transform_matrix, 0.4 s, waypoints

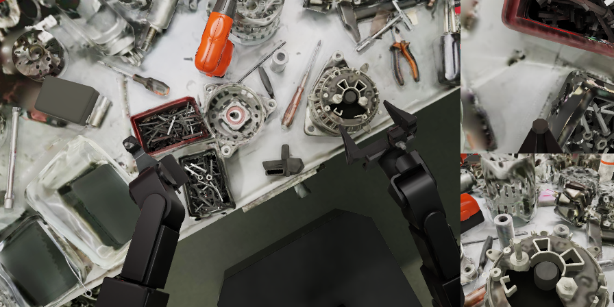R 448 -227 187, 95 -1 -32, -1 -100 0, 99. L 540 182 94, 9 -10 -99, 12 -99 11, 4. Camera 455 74 1212, 6 -3 -100, -48 -88 0
right matrix: 0.324 -0.011 0.946 0.448 -0.006 -1.000 -0.010 -0.227 0.946 -0.003 -0.324 0.187; gripper: 0.099
left matrix: 0.989 0.124 0.086 0.540 0.132 -0.986 -0.103 0.182 0.072 0.114 -0.991 0.094; gripper: 0.004

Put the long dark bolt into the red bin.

left matrix: 0.962 0.207 0.181 0.615 0.232 -0.964 -0.130 0.155 0.147 0.167 -0.975 0.105; gripper: 0.000
